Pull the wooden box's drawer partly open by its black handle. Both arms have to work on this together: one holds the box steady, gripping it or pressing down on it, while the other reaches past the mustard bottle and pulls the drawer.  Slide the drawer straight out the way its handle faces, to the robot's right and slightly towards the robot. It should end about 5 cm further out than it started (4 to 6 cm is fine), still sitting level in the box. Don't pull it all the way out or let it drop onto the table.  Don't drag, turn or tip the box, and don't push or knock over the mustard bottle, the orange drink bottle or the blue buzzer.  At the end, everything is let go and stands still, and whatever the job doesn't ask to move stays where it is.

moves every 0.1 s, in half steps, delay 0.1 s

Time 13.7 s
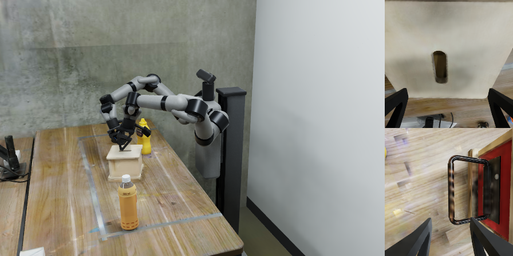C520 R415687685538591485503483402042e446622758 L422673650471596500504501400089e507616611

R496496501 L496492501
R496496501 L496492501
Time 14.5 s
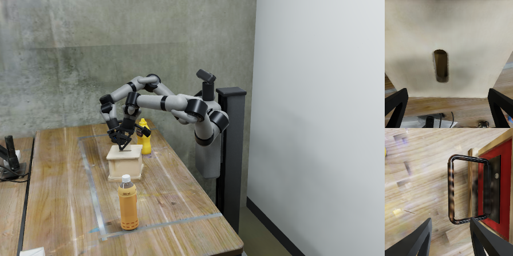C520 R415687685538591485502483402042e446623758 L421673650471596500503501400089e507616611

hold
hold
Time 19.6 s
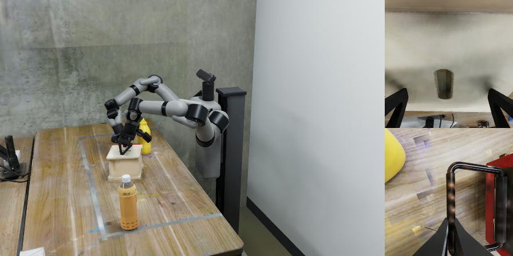C520 R419697696539591485503483402006e447626767 L422679652467595499504501400089e508621609

L507514498
L508514501
R500498500500500500538 L509514499
R500498500500500500538 L507514498
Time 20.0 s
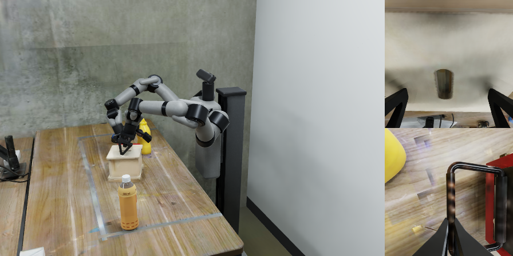C520 R419697696538591485503483402010e447625767 L422679652467595499504501400089e508621609

R500498500500500500529 L507514498
R501500498500500500509 L509514499
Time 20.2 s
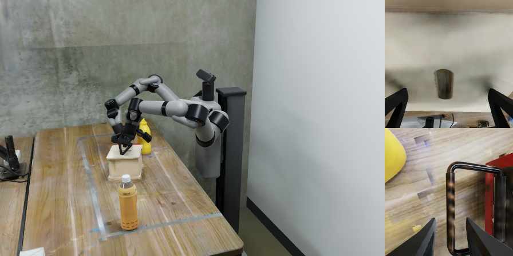C520 R419697696538591485503483402038e448625767 L422679652467595499504501400089e508621609

L509514499
L507514498
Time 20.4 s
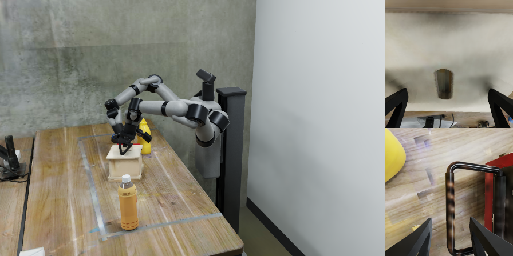C520 R419697696538591485503482402042e448625767 L422679652467595499504501400089e508621609

L507516498
R492482504 L509494499
R485462506 L509474499
R469430511 L507438498
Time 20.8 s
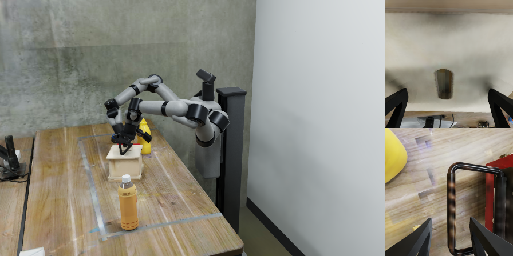C520 R419696696539591485503483402042e448625767 L422679652468595500504501400089e508620609

R458410511 L499406497
R473440506 L499434497
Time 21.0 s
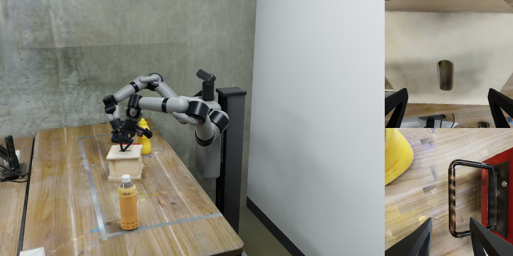C520 R416689698539591485503482402042e448622766 L423672652470595501504502400089e508617610

R492480499 L503480499
L506508500
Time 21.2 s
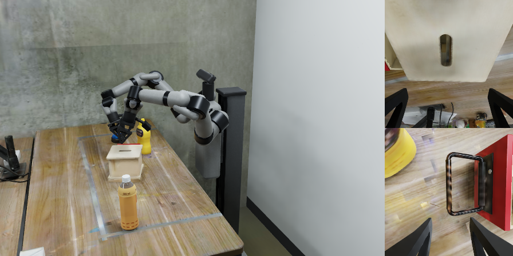C520 R413683698537591484502482402042e449620765 L422665652467594500504501400089e509613612

R504504501 L507508498
L505506497
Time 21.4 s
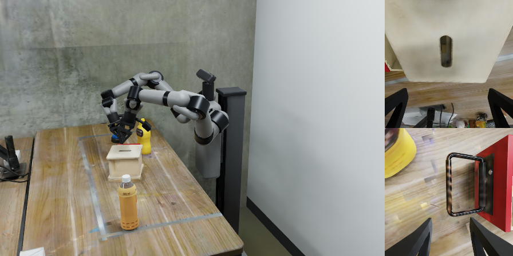C520 R413683698537591484502482402042e449620765 L422665652467595500504501400089e509614612

L505506497
L504504499
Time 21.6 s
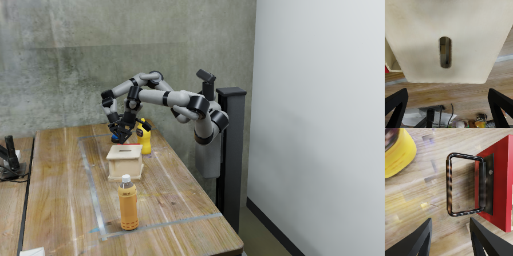C520 R413683698537591484503482402042e449620765 L422666652468595499504501400089e509614612

hold
hold
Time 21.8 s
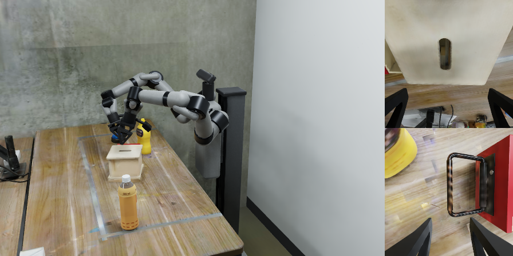C520 R413683698537592485503482402042e449620765 L422666651469595499504501400089e509614612

hold
hold
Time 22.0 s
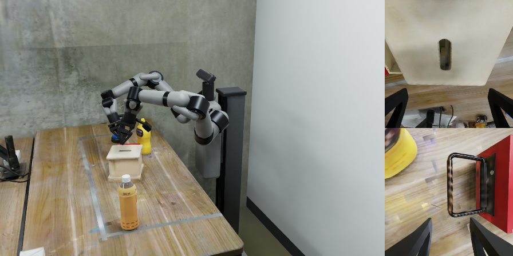C520 R413683698537592485503483402042e449620765 L422666651469595499504501400089e509614612

hold
hold
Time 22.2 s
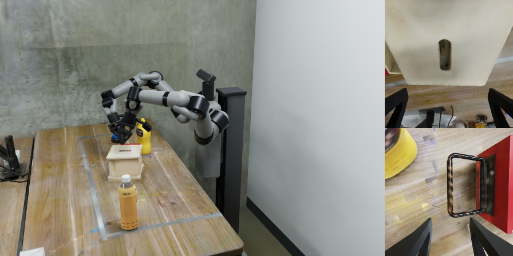C520 R413683698537591485503483402042e449620765 L422666651469595499504501400089e509614612

hold
hold
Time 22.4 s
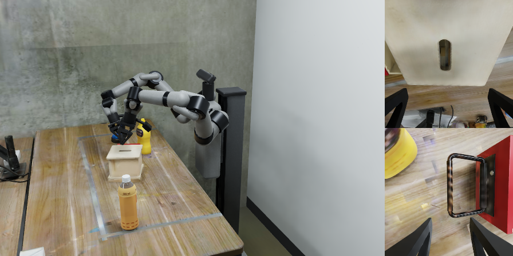C520 R413683698538591485503483402042e449620765 L422666651469595499504501400089e509614612

hold
hold
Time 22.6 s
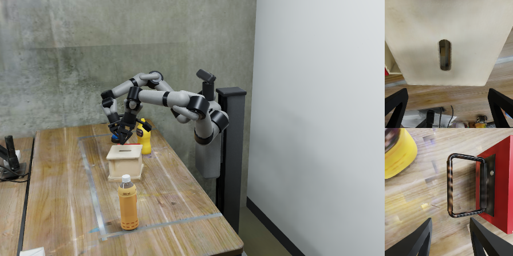C520 R413683698538591485503483402042e449620765 L422666651469595499504501400089e509614612

hold
hold
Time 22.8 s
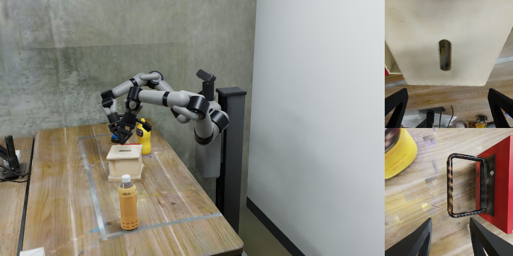C520 R413683698538591485503483402042e449620765 L422666651469595499504501400089e509614612

hold
hold
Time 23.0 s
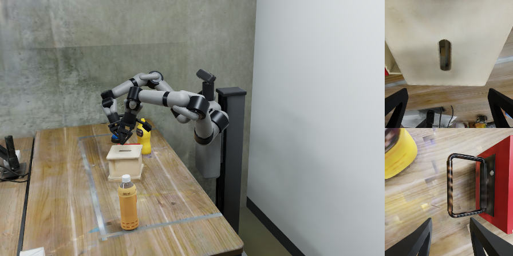C520 R413683698538591485503483402042e449620765 L422666651469595499504501400089e509614612

done
